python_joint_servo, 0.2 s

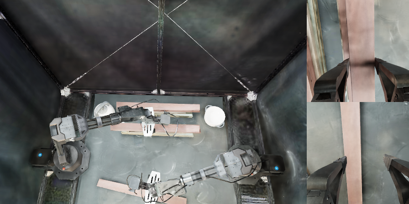R joints 18 28 -9 -9 59 33, -139 34 86, 4 23 -97, 98 -18 0, 62. L joints 22 16 3 -5 59 25, 164 27 128, 0 -25 -97, -100 1 0, 41. Camera -190 11 1251, 41 1 -91, 3 -100 0
right.servo_j([0.318, 0.493, -0.161, -0.157, 1.033, 0.572])
right.gripper.move(0.062)
left.servo_j([0.387, 0.279, 0.051, -0.090, 1.025, 0.439])
left.gripper.move(0.041)

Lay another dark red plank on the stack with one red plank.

right.servo_j([0.335, 0.548, -0.244, -0.167, 1.048, 0.592])
right.gripper.move(0.063)
left.servo_j([0.402, 0.311, 0.014, -0.094, 1.020, 0.451])
left.gripper.move(0.028)
